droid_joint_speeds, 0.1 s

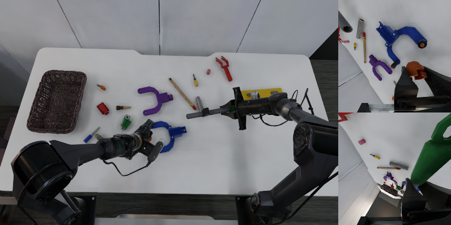R joints -11 108 -56 56 48 18, 365 -237 99, 26 60 -76, -89 -17 -43, 22. L joints -46 100 -38 54 11 26, 257 84 69, 40 -21 -89, -74 50 -45, 42. Camera -9 15 903, 41 -3 -91, -1 -100 3

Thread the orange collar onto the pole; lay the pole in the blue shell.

[0.00, 0.00, 0.00, 0.00, 0.00, 0.00, 1.00, 0.31, 0.21, -0.15, 0.94, -0.89, -1.58, 1.00]
